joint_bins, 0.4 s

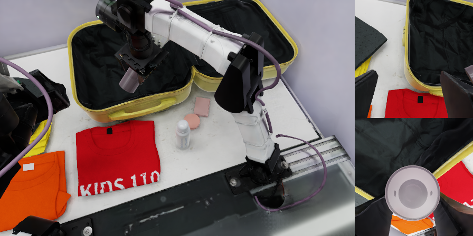R joints 39 120 128 -86 12 95, 344 -26 200, 29 -2 -96, -80 -54 -24, 48. L joints -30 47 44 -12 -24 -21, 293 202 268, 97 -8 -24, -2 -97 25, 91. Camera -117 -8 719, 47 -15 -87, -31 -95 -1

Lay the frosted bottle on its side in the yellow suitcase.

108 164 145 130 86 140 85 128 128 128 128 128 128 255
